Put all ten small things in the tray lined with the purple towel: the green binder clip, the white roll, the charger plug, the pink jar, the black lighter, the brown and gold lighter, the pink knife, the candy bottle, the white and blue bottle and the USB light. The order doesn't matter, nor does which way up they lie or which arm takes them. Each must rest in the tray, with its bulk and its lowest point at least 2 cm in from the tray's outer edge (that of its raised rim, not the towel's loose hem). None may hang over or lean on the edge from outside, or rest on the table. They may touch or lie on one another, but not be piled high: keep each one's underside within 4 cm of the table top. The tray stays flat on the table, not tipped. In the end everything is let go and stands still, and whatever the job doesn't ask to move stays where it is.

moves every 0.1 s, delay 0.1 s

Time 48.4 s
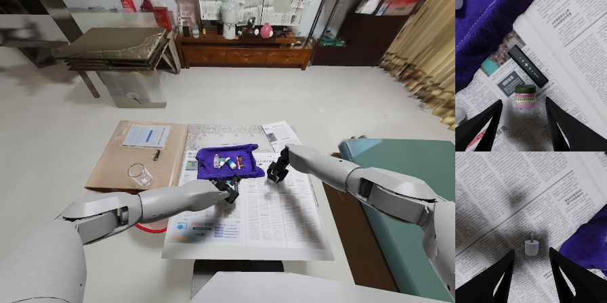C556 R567721344480594472420500560052e616608277 L506721324521594526575501434064e412616263 E500555

R498513502 L501513502e507511493
R500508502 L500510499
R501506502 L499507499
R500503501 L500502501
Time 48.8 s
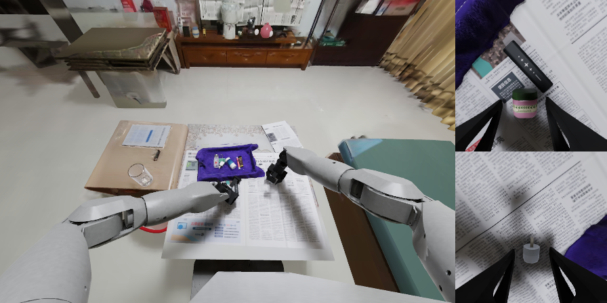C556 R568725345479594472420500560052e613610278 L505724324521594526576501434064e414618262 E500555

R499502501
hold
R498501501
R498501501
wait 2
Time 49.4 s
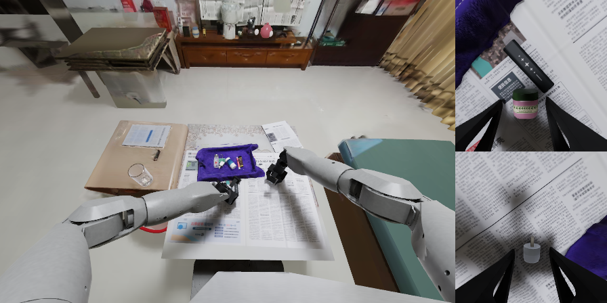C556 R568725345479594472420500560052e612610278 L505724325521594526576501434064e414618262 E500555

hold
hold
hold
R500500500501500500460 L501500499500500500460
R500499500501500500460 L502500498500500500460
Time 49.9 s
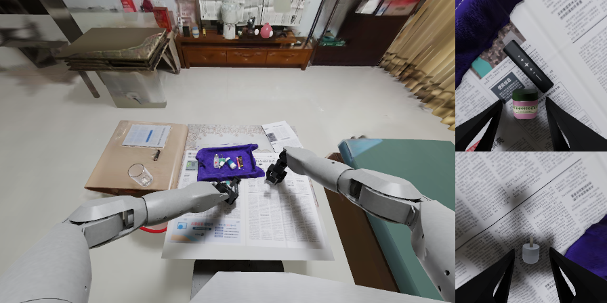C556 R567725345479594473420500560038e612610278 L505724325522594526576501434050e414618262 E500555

R502499500500500500462 L500500500500500500460
R505500502500501499478 L499500502500500500468
R508491504500501499478 L496491505500500500468
R509482505500500500478 L493482506500500501468
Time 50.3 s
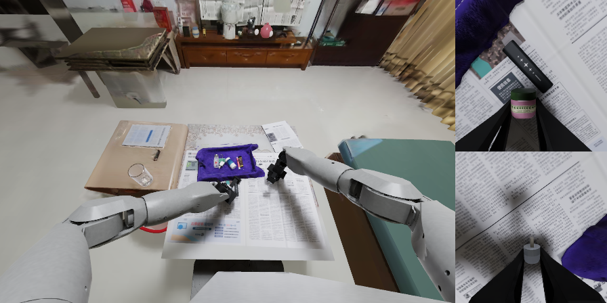C556 R567724344480594472420500560023e614610278 L506724324522594526575500434033e413618262 E500555

R498469509500507500490 L488469516500495501490
R485459517501514500490 L482461527501489500490
R461465524501525501490 L474468543501479500490
R447477526501533500490 L468481551500471501490
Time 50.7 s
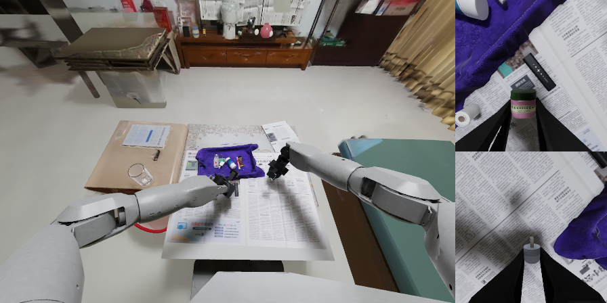C556 R563712350475594478434500576023e616608278 L501710334518594529585500447033e411616262 E500555

R436490524500536500490e473518500 L465495553499468501490
R431500519499535501490e464525498 L470504549499470499490
R438512513499535502490 L478515538499471499490
R447516511499534501490 L483520531499470500490
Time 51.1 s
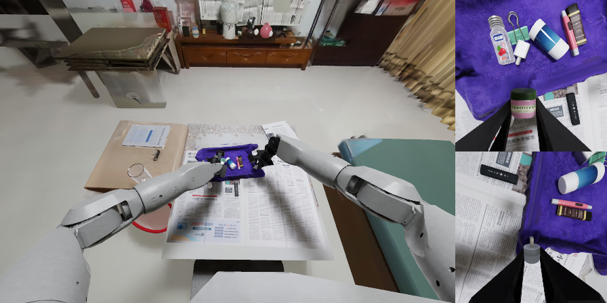C556 R538708362467594495482499598023e607613278 L486708357503594535599501489033e416619263 E500555

R465521506499523501490 L495526513499480500490
R479523504499512500490 L505530500499490499490
R493519502499505500490 L504524496499497499490
R499513502 L498518498
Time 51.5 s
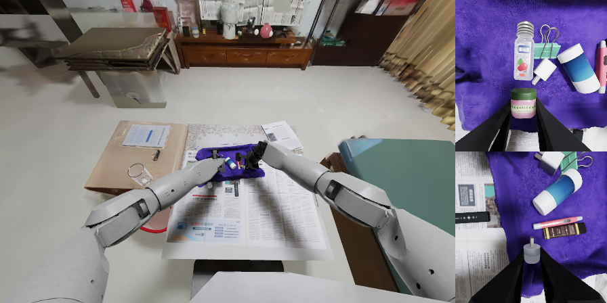C556 R529717364467594501504500600023e596618277 L486718360497594534600500510033e425623264 E500555

R503507503 L496509502e506505498
R504504504 L495505504
R503502502 L498503501
R502500501 L501503498
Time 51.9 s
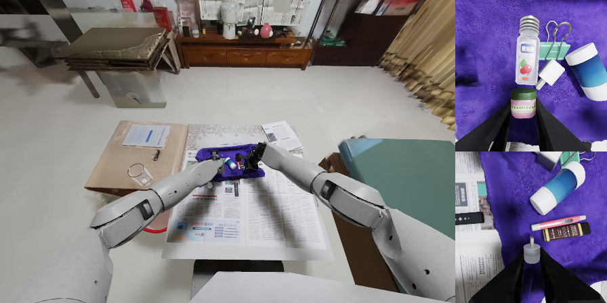C556 R529718365466594502504500600023e593619277 L483720362496594534599500510033e427624263 E500555

L501502498
L501502498
R502501501 L500502498
L500502498
L500502499
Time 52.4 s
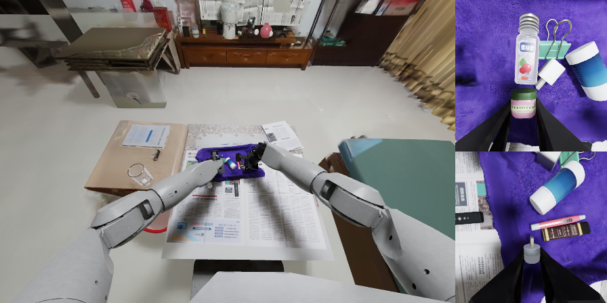C556 R529718365466594502504500600023e593619277 L484720361496594534599500510033e427625263 E500555

hold
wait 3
R502500501500501500514 L498500500500500500524
R503499501500501500512 L497499501500500500524
R505494501500500500510 L494494502500500501522
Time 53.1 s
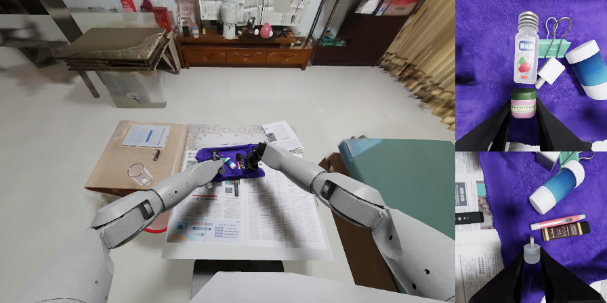C556 R529718365466594503505499600032e595619277 L484720361496594534600500510052e426624263 E500555

R506489501 L493488503500500500505
R502485494500502500500 L492483500
R496483488500505500500 L491481499
R488486480500518501500 L494483493
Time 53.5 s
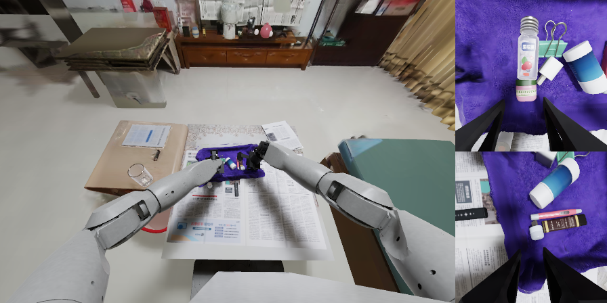C556 R531712364467594504509500600033e600620274 L483714361497594534600500509056e423623262 E500555

R484494473500529501500 L497486488500501500500
R480503461498534501500 L499492482500502500500
R480509456497538501500 L497495479499502500500
R479507458498542501500e502525462 L493498480499502500500
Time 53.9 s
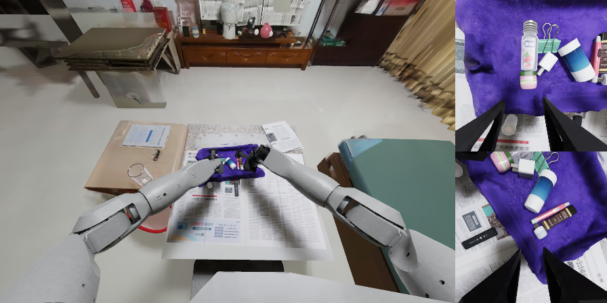C556 R528709357471594518548498588033e604626264 L483709355497594534600500506056e417622259 E500555

R477503458498548502500e501520468 L491499481500502500500
R481500457498554500500e488528458 L489501481500503500500
R486498456497562499500e466541438 L490502480
R486503446495568499500e444550422 L489503481500502501500
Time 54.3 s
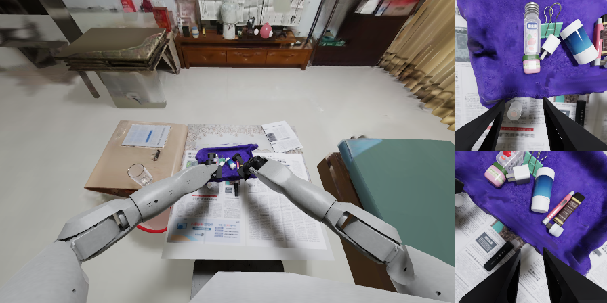C556 R522708354475592532575498566033e601633254 L480709348499594534600500503056e411621255 E500555

R482509432492573499500e424554408 L491503481500502500500
R477515421490565500500e423549409 L492506482
R478519417488558500500e427543412 L491508482
R485521424488547499500e439533426 L494510487
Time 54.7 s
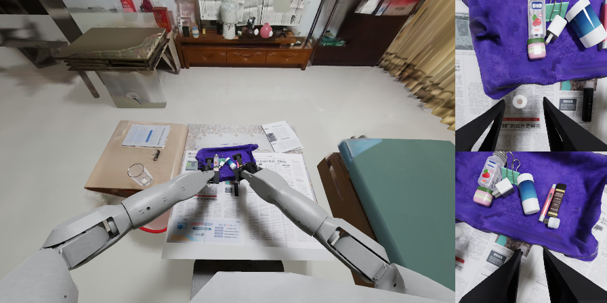C556 R517708348487590541595499533033e592641242 L477710341499594534600500501056e407621251 E500555

R490523435488535499500e454524442 L496511492
R492520450490522500500e469515460 L497507498
R491514471495509501500e484508478 L497505501
R495505492 L498503501
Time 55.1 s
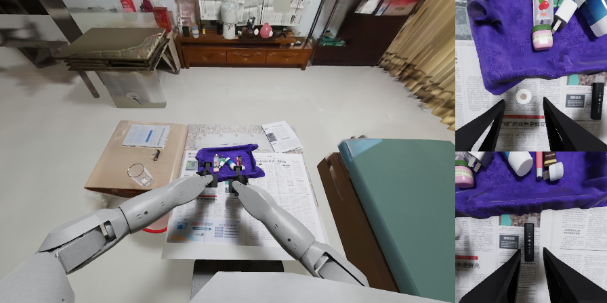C556 R513715329498595532600500504033e580647228 L476713339499594534600500500056e405621249 E500555

R503498507 L499502501
R502497506
R500499503
R499499501
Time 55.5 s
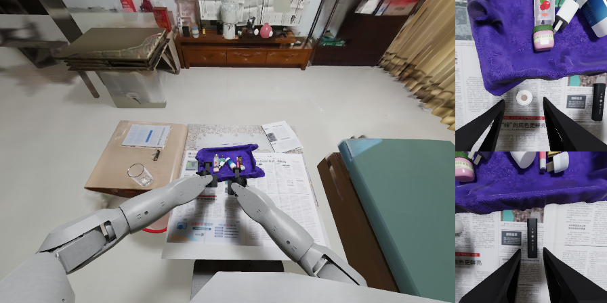C556 R514715331499594533600500503033e580647227 L476713339499594534600501501056e406621249 E500555

hold
R497509501500500501518 L501508500
R495517500500500501518 L503515499
R498522500500500500510 L502518498
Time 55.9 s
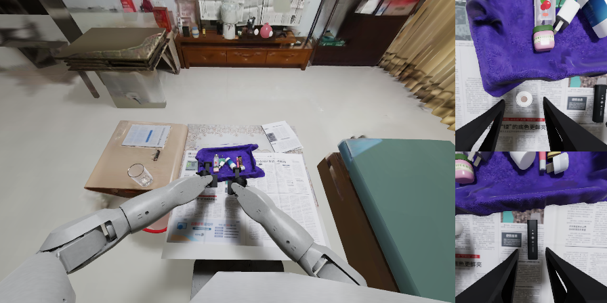C556 R515717331499594534600500502050e580647228 L476716339499594534600501501056e407621249 E500555

R498521499 L502518498
R499517500 L499515500
R499513502 L498512501
R500508502e493501499 L499507501
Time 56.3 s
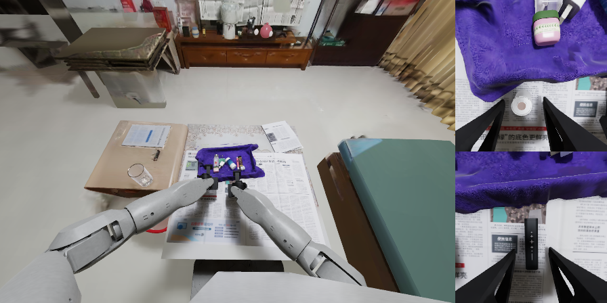C556 R515725331499594534600500502050e579647229 L476722339499594534600500501056e409623249 E500555

R500505502e494502498 L499505501
R498502500 L499502501
R497502498
R497502498
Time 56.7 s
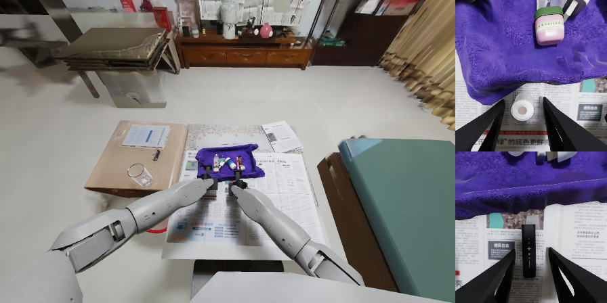C556 R516725333500594535600500502050e578647229 L476723339499594534600500501056e409623249 E500555

R497502498
R497502498
R498501498
R498501498
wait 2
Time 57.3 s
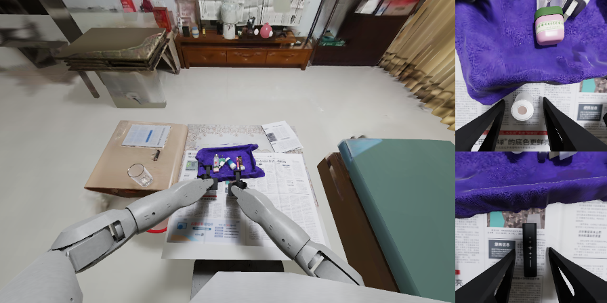C556 R515725332499594535600500502050e578647229 L476723339499594534600500501056e409623249 E500555

hold
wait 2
R499501500500500500460 L500501500500501500460
R498500500500500500460 L500500500500501500460
R499499501500500500464 L499500500500500500460
